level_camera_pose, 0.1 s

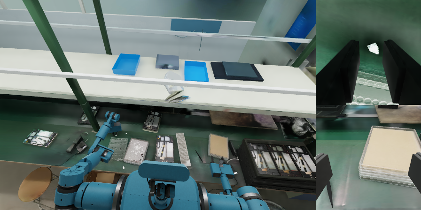R 486 1112 458, 10 34 94, 99 -2 -10, 72. L -383 1229 735, 0 100 0, 98 0 21, 21. Camera 1252, 2 74 67, 100 -2 0
R621778365510534594599498490072 L404807434500600500598500521021

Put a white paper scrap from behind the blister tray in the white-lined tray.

L404809433500600500597500525022
